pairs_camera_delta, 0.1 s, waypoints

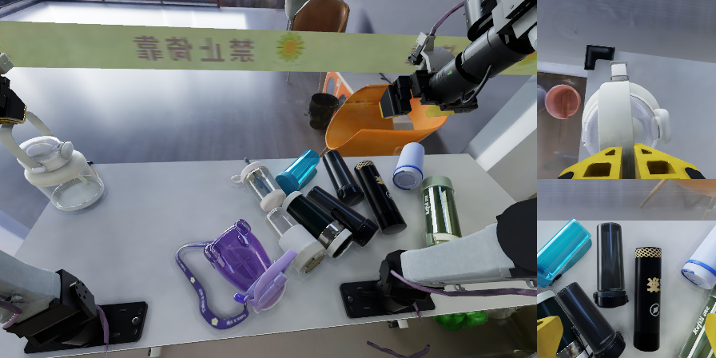R 294 -139 461, -10 22 97, 99 -6 12, 94. L -511 -122 445, -13 27 95, 97 -16 18, 6. Camera 542, 5 -65 -76

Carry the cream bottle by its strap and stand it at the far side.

R: position x=+0 y=+0 z=+0 | L: position x=-3 y=+14 z=+16 rotation rx=-0.7 ry=+0.0 rz=+0.0 grip=-6
